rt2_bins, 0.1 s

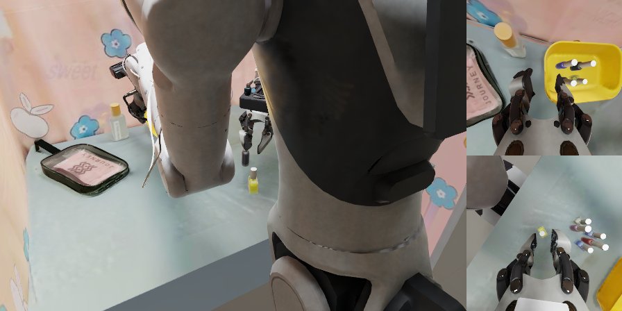R 241 6 118, -38 48 -79, 79 61 0, 28. L 564 159 104, 64 -4 -76, 15 -97 18, 41. Camera -340 380 582, 72 -40 -57, -48 -88 1

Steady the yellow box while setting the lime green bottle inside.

0 125 128 127 128 129 131 195 128 127 126 126 131 129 169
